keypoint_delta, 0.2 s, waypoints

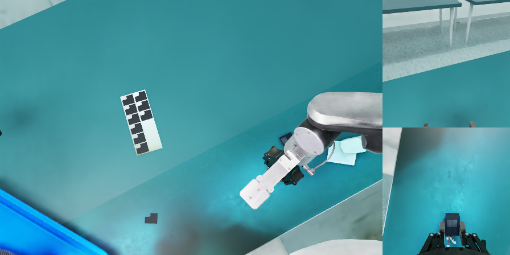R 184 942 166, -14 98 -14, -68 0 73, 23. L -425 820 229, -13 57 81, 98 -2 17, 69. Camera 976, 0 96 28, 100 0 0

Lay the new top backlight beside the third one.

R501482500492500506504500494
